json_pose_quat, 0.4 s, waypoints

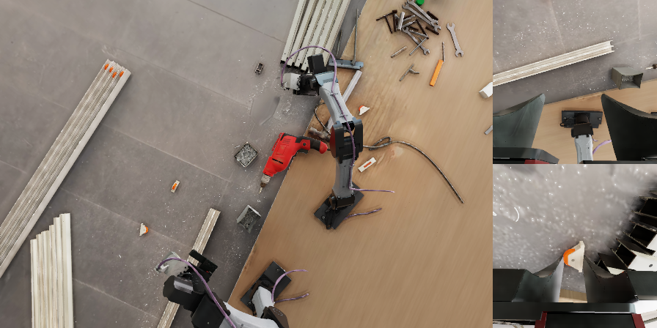R 408 -508 2, 35 12 -93, 62 -78 13, 30. L 276 276 313, 48 0 -88, 1 -100 0, 87. Camera 340 -57 1449, 3 -3 -100, -75 -66 0
{"right": {"position": [0.408, -0.508, 0.002], "rotation": [0.004, 0.924, 0.334, 0.188], "gripper": 0.030}, "left": {"position": [0.276, 0.276, 0.313], "rotation": [0.001, -0.969, -0.005, -0.248], "gripper": 0.087}}

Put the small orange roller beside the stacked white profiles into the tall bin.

{"right": {"position": [0.415, -0.508, 0.084], "rotation": [0.044, 0.910, 0.349, 0.219], "gripper": 0.016}}
